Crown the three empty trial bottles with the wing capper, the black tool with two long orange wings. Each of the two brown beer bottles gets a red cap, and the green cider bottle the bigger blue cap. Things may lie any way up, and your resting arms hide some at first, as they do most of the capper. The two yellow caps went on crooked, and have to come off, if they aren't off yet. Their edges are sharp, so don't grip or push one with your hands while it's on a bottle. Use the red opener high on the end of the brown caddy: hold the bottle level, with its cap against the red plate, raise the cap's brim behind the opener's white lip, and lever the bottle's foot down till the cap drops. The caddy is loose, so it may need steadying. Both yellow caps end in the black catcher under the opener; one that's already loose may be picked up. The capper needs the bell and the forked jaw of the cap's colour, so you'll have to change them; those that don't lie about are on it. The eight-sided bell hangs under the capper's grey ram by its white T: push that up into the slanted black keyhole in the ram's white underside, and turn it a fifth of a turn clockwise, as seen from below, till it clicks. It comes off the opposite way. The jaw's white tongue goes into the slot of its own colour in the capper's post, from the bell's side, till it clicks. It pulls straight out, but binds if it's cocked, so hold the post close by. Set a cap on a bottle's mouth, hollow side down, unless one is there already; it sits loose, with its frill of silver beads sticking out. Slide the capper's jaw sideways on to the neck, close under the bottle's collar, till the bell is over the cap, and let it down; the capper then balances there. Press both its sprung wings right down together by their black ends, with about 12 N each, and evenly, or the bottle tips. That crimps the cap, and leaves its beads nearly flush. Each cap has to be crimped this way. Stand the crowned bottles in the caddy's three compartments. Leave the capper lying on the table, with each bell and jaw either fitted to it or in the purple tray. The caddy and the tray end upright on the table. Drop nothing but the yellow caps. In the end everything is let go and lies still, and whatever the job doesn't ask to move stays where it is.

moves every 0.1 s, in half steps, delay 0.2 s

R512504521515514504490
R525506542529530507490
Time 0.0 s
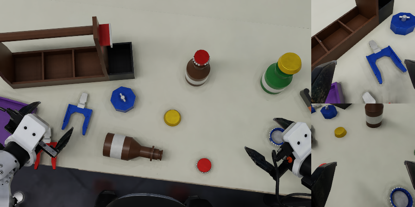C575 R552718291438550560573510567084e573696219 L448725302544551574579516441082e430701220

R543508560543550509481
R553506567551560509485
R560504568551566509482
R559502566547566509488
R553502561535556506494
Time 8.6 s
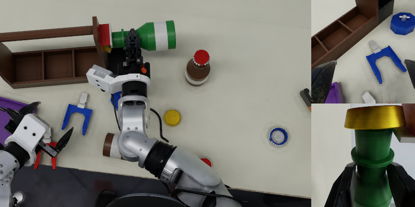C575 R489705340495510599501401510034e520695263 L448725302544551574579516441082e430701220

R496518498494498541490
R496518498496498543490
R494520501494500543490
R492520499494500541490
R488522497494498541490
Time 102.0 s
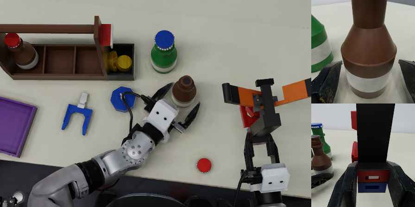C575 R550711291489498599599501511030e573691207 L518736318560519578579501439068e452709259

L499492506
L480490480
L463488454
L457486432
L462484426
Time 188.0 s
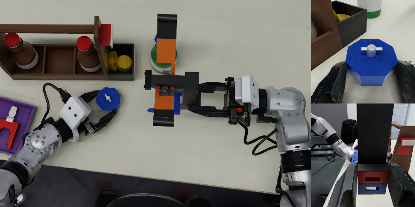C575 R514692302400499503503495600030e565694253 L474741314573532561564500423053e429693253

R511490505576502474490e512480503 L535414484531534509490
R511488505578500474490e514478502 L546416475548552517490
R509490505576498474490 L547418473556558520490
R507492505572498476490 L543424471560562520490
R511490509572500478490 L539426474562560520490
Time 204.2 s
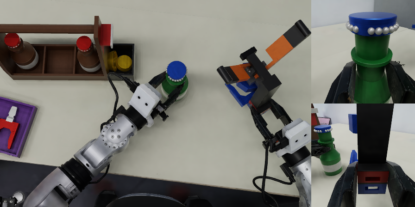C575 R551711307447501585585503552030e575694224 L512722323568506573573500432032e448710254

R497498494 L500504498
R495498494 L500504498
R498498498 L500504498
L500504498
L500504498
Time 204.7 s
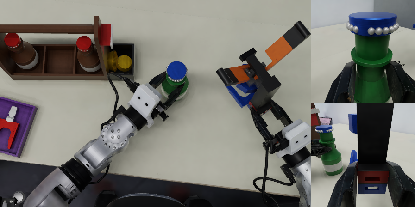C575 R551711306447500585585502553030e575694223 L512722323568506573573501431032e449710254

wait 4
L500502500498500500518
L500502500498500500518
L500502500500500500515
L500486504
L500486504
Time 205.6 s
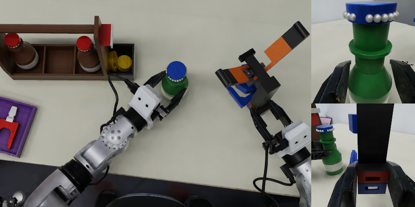C575 R551711306446500584584501554030e575694223 L512724322568509572573500431047e448710254

L500492502
L500494502
L500496502
hold
R477504496500508500490
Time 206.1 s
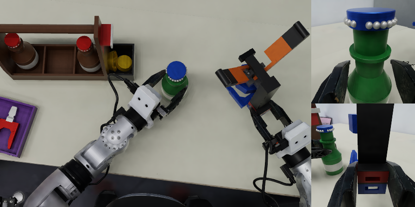C575 R551711306446500584584501554030e575694223 L512723322569506573573500431048e448710254

R453506493500516500490
R424508482500520502490 L480498478
R409510475500522502490 L459496454
R404514468498528500490 L447490437
R401516460498530498490 L447484437
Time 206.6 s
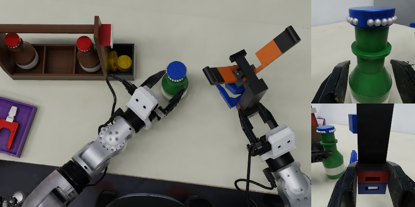C575 R543712305456500590590501544030e573696221 L510723320568507573573501431048e446710252

R397522455496528496490 L438486466505504491500
R392524453496528496490 L429492491509508489500
R398510471500524496490 L449496507507504491500
R408496486504522498490 L470502505
R441492494504512496490 L490500501
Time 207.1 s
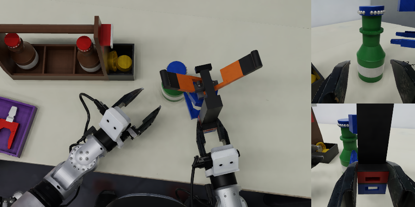C575 R524716298480502598598502520030e563706217 L497723312571504570570502429048e436707243

R467498491 L492502501
R483504490 L492504501
R483498490 L492504501
R483498492 L494502501
R483496492
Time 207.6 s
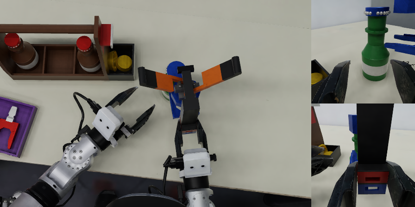C575 R516716298489501599599499511030e555712219 L495722312571502570570501429048e436707242

R487496493
R491496495
R496498496
hold
hold
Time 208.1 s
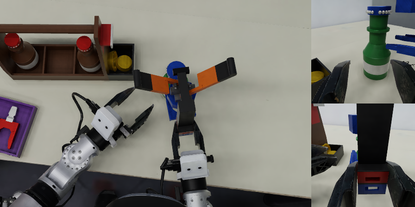C575 R515715297487501599599499513030e555712219 L495723312571502571571501429048e436707242

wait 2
R502492500506502501490
R504486502512504501490
R504488502510502501490
hold
R499502512
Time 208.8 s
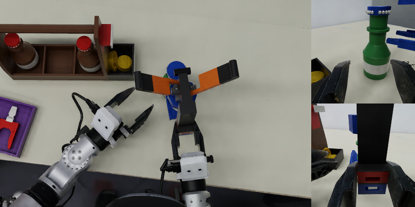C575 R515714297488496599599500512030e554712219 L495723312571502570570501429048e436707242

R497504526
R496504537
R498510536
R498510536
R498510538
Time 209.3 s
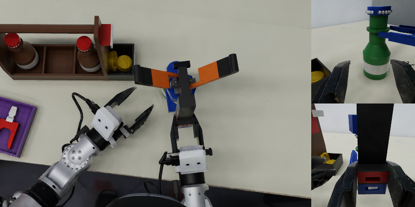C575 R514712301488494599599499512030e553713222 L495723312571502570570501429048e436707242

R498508536
R502508534
R501508532
R501510532
R502510522
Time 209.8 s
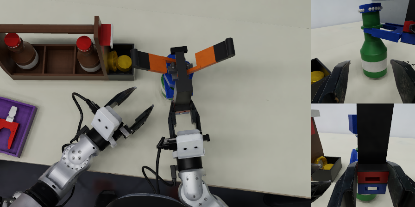C575 R513712308488494599599499512030e551714228 L495723312571502570570501429048e436707242

R503510512
R503512506
R503512506
R505514506
R502514504
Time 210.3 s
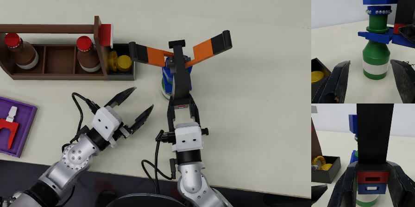C575 R512714311488496599599499512030e550714230 L495723312571502570570501429048e436707242

R502516504
R502516504
R502510504
R502506502
R502504502
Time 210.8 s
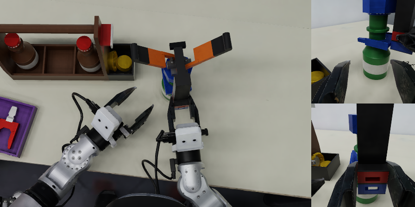C575 R513717311488496599599499512030e549714230 L495723312571502570570501429048e436707242

R502504502
R502504502
R502504502
R502502502
R502502502
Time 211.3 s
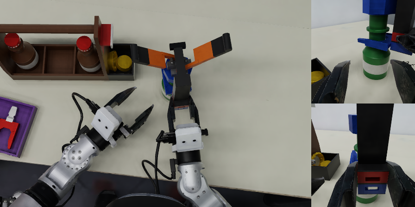C575 R513717311488495599599499512030e549714230 L495723312571502570570501429048e435707242

R502502502
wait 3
R502502502500502500521 L498460500496500498488
R502502502500502500521 L496422498494498499488
R502502500500500500517 L495378494490496499477
R496502498 L499358490486496498482
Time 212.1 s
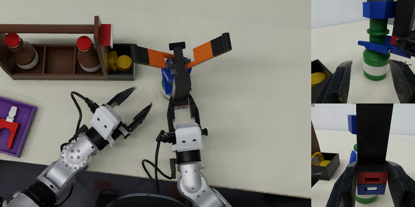C575 R513717311488495599599499512039e549714230 L494719312571504571571501429041e433704242

R496502498 L502352484486494501478
L504356477486494503486
R502504458 L500360478492492505487
R507506415 L494362483498490504494e490426539
R517458436505478506490 L496390517500490500500e507448548
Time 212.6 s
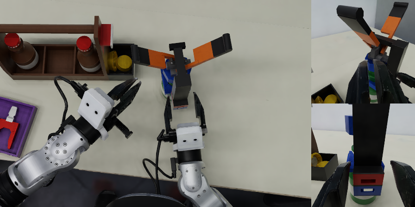C575 R513717311489495599599499511049e550714229 L493688310567510574574498433003e424688248

R522410484511456513490 L495418547500492500500
R536380518505436506477 L494466579496490498500
R549374525498428496482 L498504593492492499500
R548364537493428489477 L497514569494492501500
R541356546489432487485 L488510541498492502500
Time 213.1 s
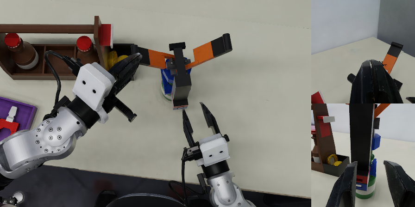C575 R519706304461494592592496539028e565704225 L495667315565509575576500435000e426677259

R549352545481444492486 L488502519500494502500
R565358539474454497493 L491494513
R549384547475470507500 L493492511
R531412561479482512500 L493492511
R504468574483494510500 L495494509
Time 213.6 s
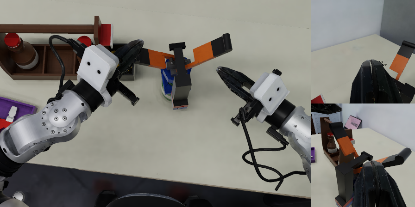C575 R527675313422509562562493578000e578679241 L495670321564512576577499436000e428678263

R491498583490504505500 L495496507
R500508558494508501500 L498496502
R511498529500508500500
R517488510502506502500
R513482505504504504500
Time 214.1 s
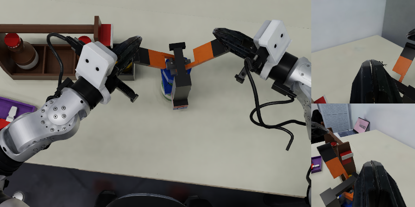C575 R524670326417511555556503583000e572675256 L494669322563511577578499437000e428678263

R513482505504504504500
R511480505504504504500
R510482503
R506486501
R504492502
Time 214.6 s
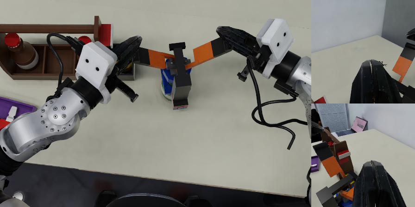C575 R526670327418511557557503582000e572674256 L494669322563511577578499437000e428678263

R500496502
hold
hold
hold
hold
